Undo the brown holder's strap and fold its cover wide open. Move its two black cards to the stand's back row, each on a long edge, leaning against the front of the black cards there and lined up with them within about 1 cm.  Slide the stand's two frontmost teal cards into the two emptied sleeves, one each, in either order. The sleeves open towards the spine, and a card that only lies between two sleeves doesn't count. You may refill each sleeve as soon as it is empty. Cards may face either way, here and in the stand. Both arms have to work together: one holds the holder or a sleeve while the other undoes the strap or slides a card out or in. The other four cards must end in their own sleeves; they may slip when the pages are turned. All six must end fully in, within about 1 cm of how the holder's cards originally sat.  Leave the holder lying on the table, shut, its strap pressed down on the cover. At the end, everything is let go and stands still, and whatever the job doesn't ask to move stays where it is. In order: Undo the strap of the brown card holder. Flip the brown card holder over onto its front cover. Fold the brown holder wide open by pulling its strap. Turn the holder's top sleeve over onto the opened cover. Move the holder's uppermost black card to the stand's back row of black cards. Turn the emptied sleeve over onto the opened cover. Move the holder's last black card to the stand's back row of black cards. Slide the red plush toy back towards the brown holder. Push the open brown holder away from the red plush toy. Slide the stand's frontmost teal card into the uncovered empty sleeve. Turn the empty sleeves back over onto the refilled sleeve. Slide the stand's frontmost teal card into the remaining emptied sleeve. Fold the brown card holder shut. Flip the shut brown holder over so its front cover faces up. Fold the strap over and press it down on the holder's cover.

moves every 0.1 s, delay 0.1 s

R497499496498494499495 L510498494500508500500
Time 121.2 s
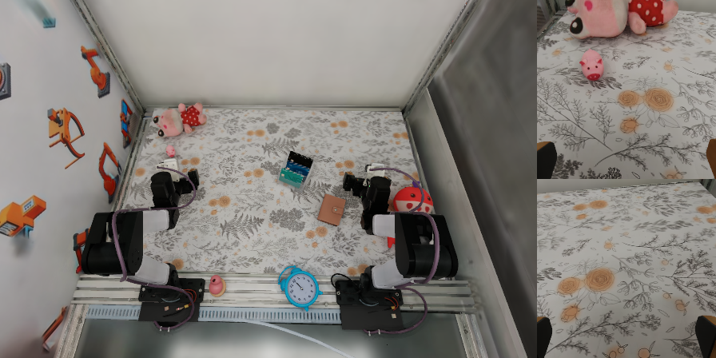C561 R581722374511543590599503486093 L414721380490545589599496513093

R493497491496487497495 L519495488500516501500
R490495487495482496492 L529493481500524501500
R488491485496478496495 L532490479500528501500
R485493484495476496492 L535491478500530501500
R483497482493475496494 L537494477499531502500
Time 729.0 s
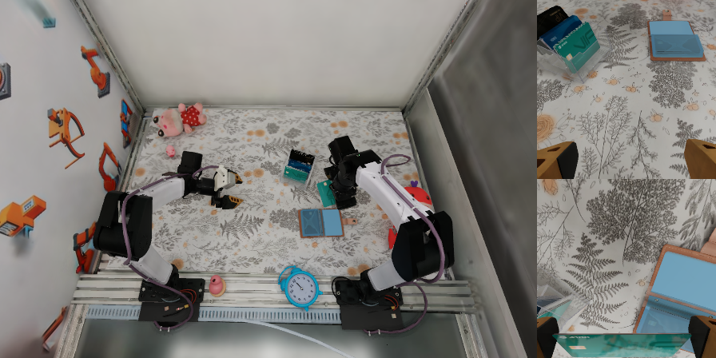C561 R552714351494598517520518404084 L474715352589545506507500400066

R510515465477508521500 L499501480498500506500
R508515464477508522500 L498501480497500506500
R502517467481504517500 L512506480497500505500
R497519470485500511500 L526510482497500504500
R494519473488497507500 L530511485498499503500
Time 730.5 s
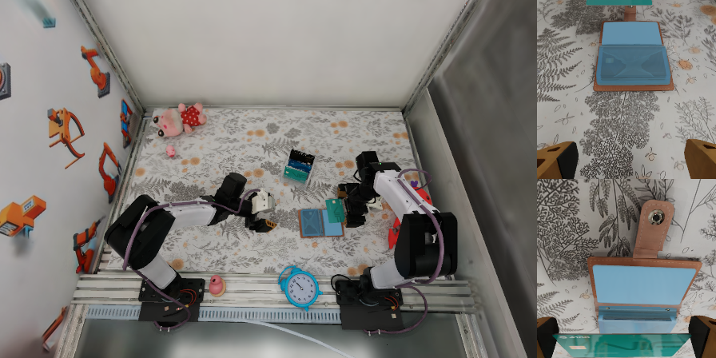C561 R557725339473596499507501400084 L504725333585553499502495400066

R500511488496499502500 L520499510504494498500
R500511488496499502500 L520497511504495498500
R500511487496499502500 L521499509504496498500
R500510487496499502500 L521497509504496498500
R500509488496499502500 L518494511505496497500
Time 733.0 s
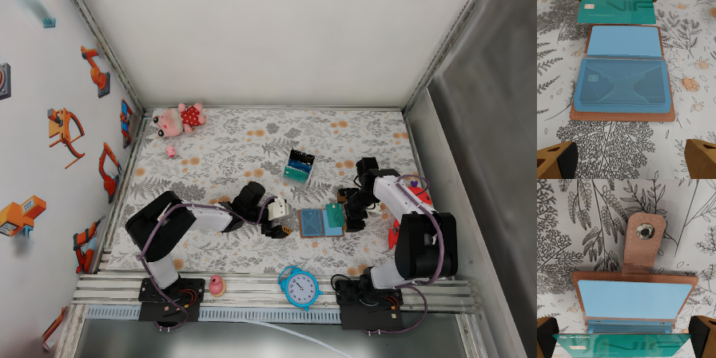C561 R558729336472596499507500400084 L514729331585553501505495400066

R499502494497499501500 L507494510504498498500
R499502495 L507493510504498498500
R499502495 L507494509504498498500
R500502495 L507494509504498498500
R500502495 L507494509504498498500
R500502495 L507494509504498498500
R500502495 L507494509504498498500
R500502495 L507494508504498498500
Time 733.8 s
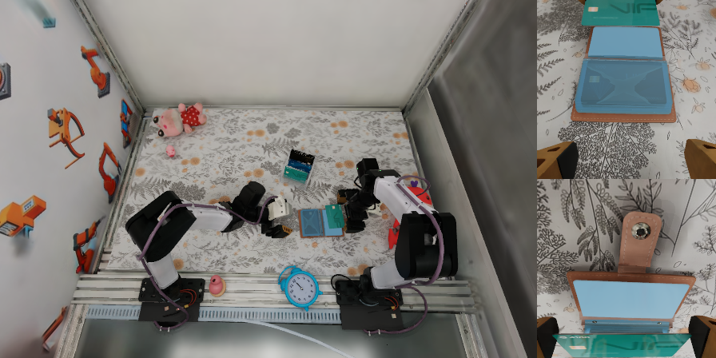C561 R557729336471596498507500400084 L515728332585553502505496400066

R500502495 L505496506503498498500
R500502495 L503497504
R500502496 L501498503
R500502497 L501499502
R500502498 L501499502
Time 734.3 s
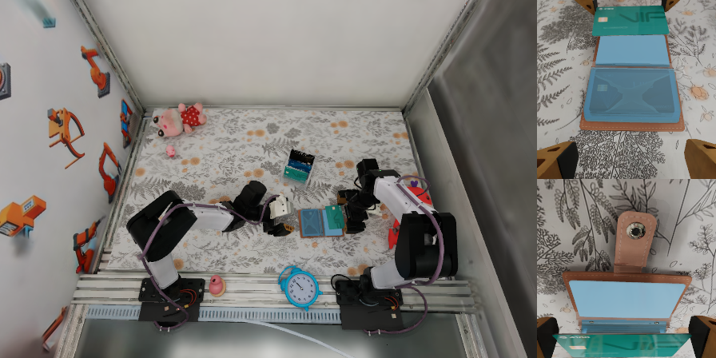C561 R557730335471596497508499400084 L516727333585552504506498400066

R499502498
R499502499
hold
hold
hold
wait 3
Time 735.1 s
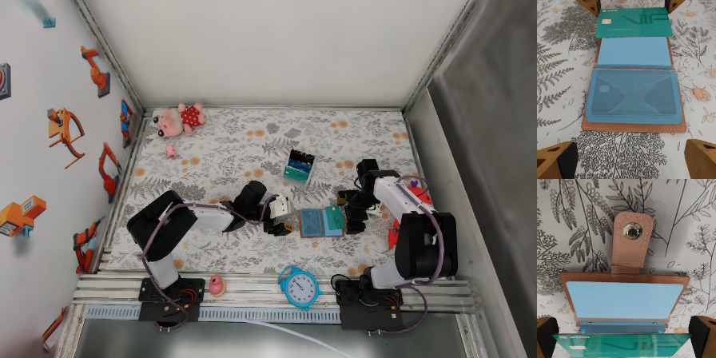C561 R557730335471596496508499400084 L516727333586551505507498400066

hold
hold
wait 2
R500501500500502500500 L506502499500502500500
R500502499501503500500 L511504499
R500503499501504500500 L515506498500504500500
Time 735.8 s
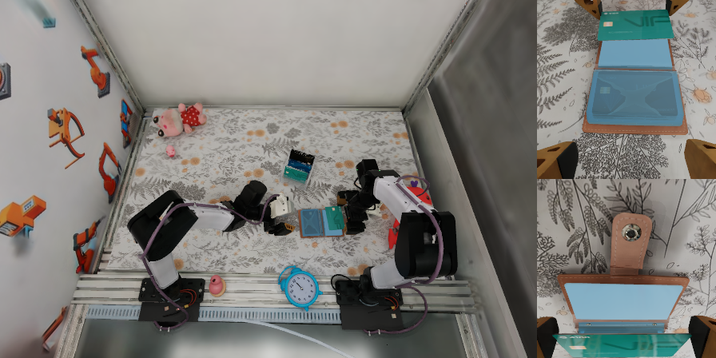C561 R557730334471596496507498400084 L518727334586551504506498400066

R499504499502505500500 L516506497500505500500
R498503503504504500500 L515506498500503500500
R498503507505504500500 L513505498
R497501509506503500500 L511506497
R497500510506502500500 L509505499
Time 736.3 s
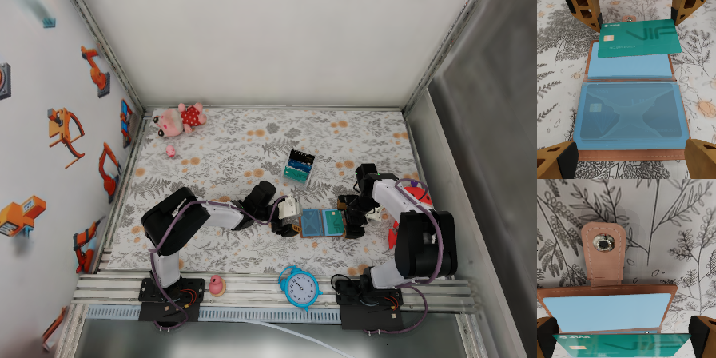C561 R557733332471596494503495400084 L524730333586552501502498400066

R496500508505501500500 L508504501
R496501508505500500500 L506504501
R495502507505500500500 L504505501
R495504506504500500500 L503507500
R495504506504501500500 L503507500
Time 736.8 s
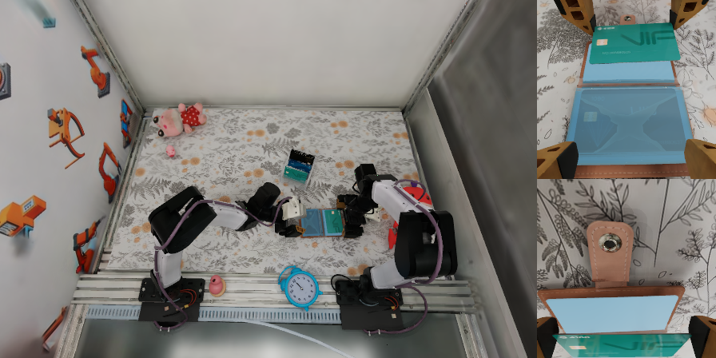C561 R557734332471596495503496400084 L526732333586552501502498400066

R496503507504501500500 L502505500
R496502507504501500500 L502502500
R497501507504501500500
R497501506503500500500
R498500505
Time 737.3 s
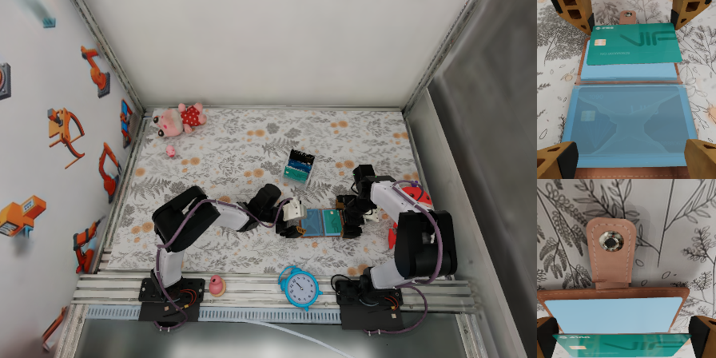C561 R556734333471596496503497400084 L527733333586552501502498400066

R498500505503500500500
R498500505
R498500505503500500500
R498500505503500500500
R498500505503500500500
R498500505
R498500504
R499500503
hold
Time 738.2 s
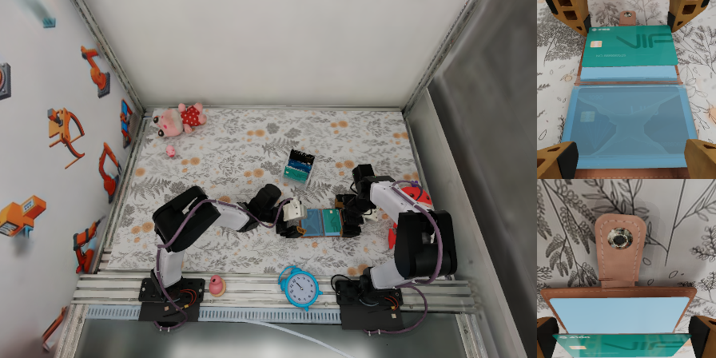C561 R556735334471596498503499400084 L527734333586552501503498400066

hold
hold
hold
hold
hold
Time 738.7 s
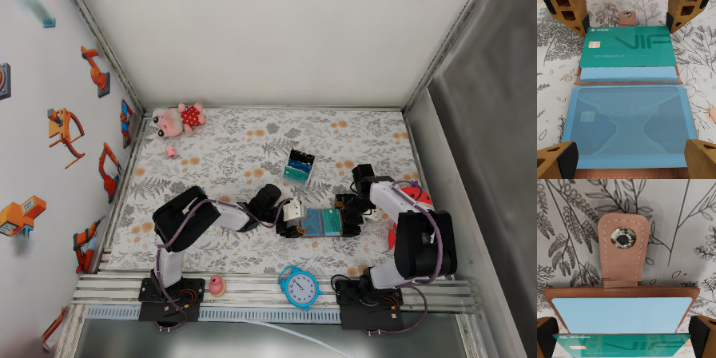C561 R556735334471596498503499400084 L527734333586552501502498400066

hold
L499502500
L499504500
L498505500
L498505500
L498505500
L497506499
L497506499
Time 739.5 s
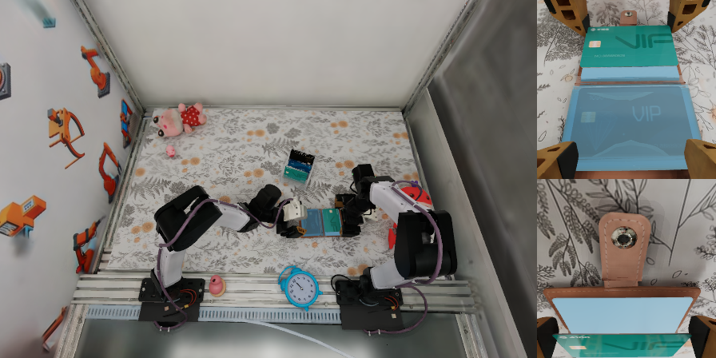C561 R556735334471596498503499400084 L527734333586551502503499400066

L496506498
L496506498
L496506498
L496506498
L496506498
L496506498
L496506498
L496506497
L496505497
L496505497
L496505497
L496505497
R499500500 L496505497
R498501500 L496505497
R497502500 L496505497
R496502500 L497505496
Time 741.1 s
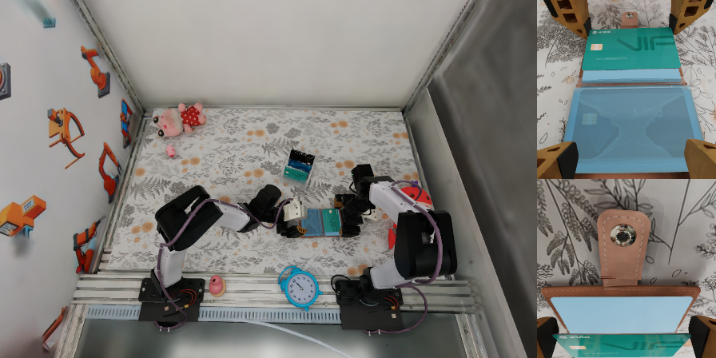C561 R555735334471596498503499400084 L527734333587550502503500400066

R496502501 L497505496
R496502501 L497505496
R498502502 L497505497
R499502502 L497505497
R500501502 L497505497
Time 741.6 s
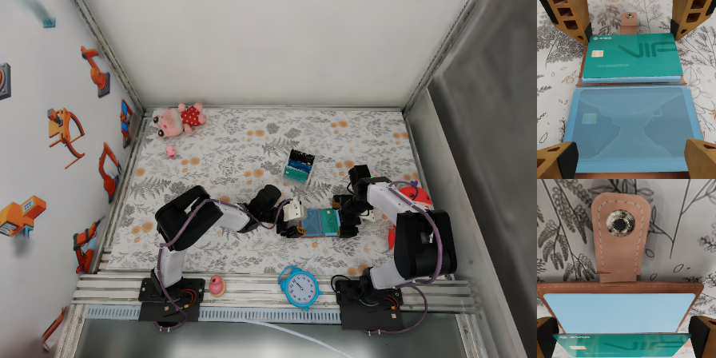C561 R554735334471596498503499400084 L527734333587550502503500400066

L497505497
L497505497
L497505497
L497505496
L498505496
L498505497
L497504497
L497505498
L497505497
L498505497
R499501500 L498505497
R498501499 L498504497
R498502499 L497504497
R498502499 L497505497
R498502499 L497505498
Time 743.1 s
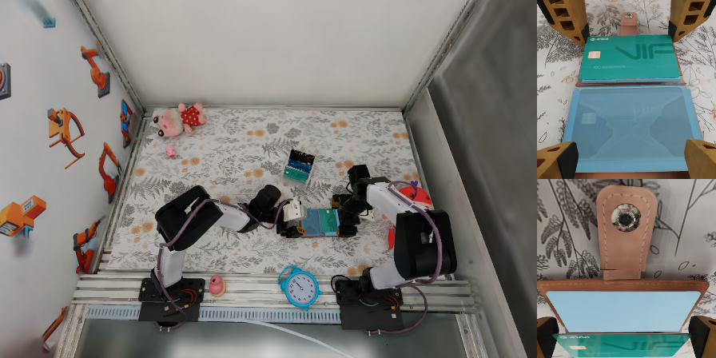C561 R553735334471596499503500400084 L527734333587550502503500400066

R498503499 L497505497
R498503498 L497505497
R499503498 L498505497
R500503498 L497505497
R501502498 L497505497
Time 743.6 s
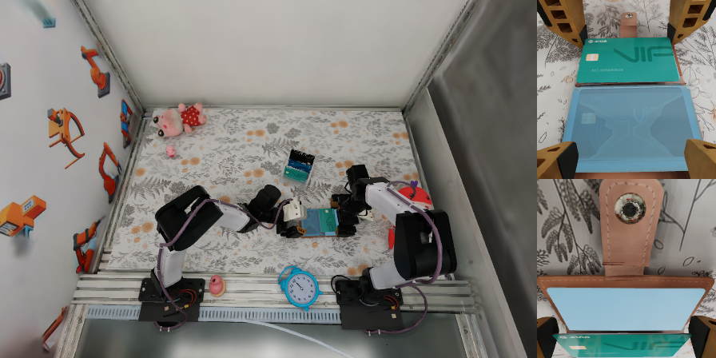C561 R552736335471596500503500400084 L527734333587550502502500400066

R501502498 L497505498
R501502498 L497504498
R501502498 L498504497
R501502498 L498505497
R501502498 L498505497
R501502498 L497504498
R501502498 L497504498
R500501499 L497504498
L498505497
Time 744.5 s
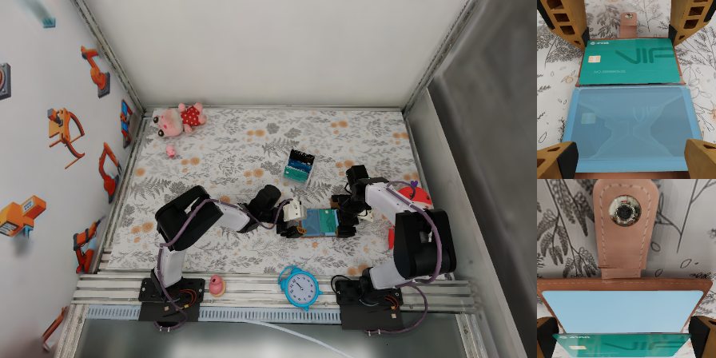C561 R552736334471596499503499400084 L527734333587550502502500400066

L498504497
L498504497
L497505498
L497505498
L498505497
L498506497
L498506497
L497506498
L497506498
L497506498
L498506497
L498506497
L498506497
L497506498
L497506498
L498506498
L498506497
L498506498
L497506498
L497506498
L498506498
L499504499499500501500
R498500500 L501501501500500500500
hold
R497501500
R497501500
R498501500
hold
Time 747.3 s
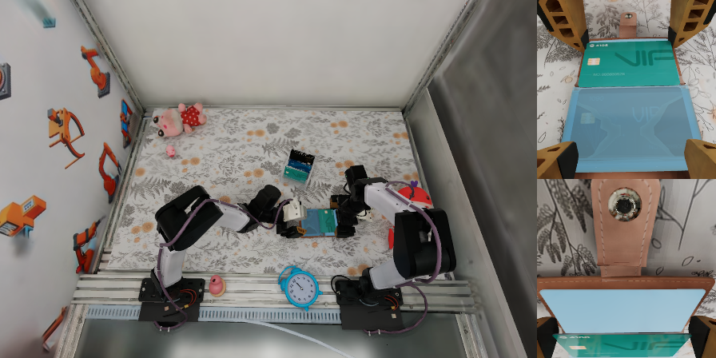C561 R551736334471596499503499400084 L527734333587550502502499400066

hold
hold
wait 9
R499500499
R498500499
R498500499
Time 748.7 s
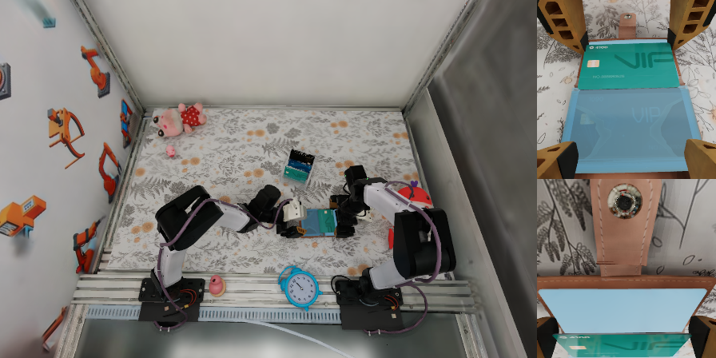C561 R551736334471596498503499400084 L527734333587549501502499400066

R498500499
hold
hold
hold
hold
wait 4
